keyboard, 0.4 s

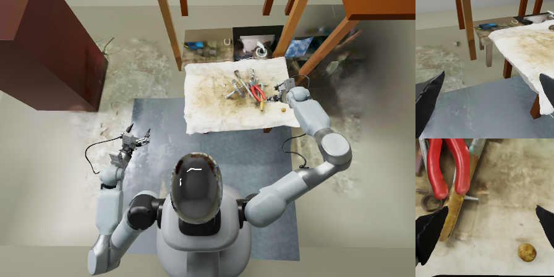R 394 1171 676, -9 86 50, 97 -3 22, 87. L -358 1053 437, 27 28 92, 96 2 -29, 92. Camera 1269, -1 94 33, 100 1 0

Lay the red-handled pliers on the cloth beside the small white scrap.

R> a35 r10 w23 i1 q4 l1
